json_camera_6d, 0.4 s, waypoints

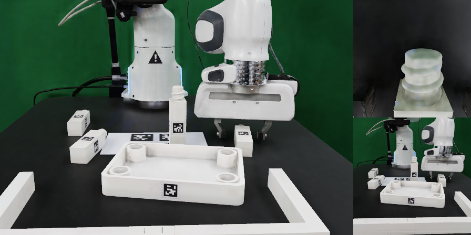R 137 34 769, -1 97 25, 99 4 -11, 66. Camera 261, 1 -96 -28
{"arm": {"position": [0.137, 0.034, 0.769], "rotation": [0.115, -0.244, 0.963, 0.993, 0.041, -0.108], "gripper": 0.066}}

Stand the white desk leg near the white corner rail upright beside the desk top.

{"arm": {"position": [0.137, 0.034, 0.769], "rotation": [0.111, -0.243, 0.964, 0.994, 0.039, -0.105], "gripper": 0.062}}
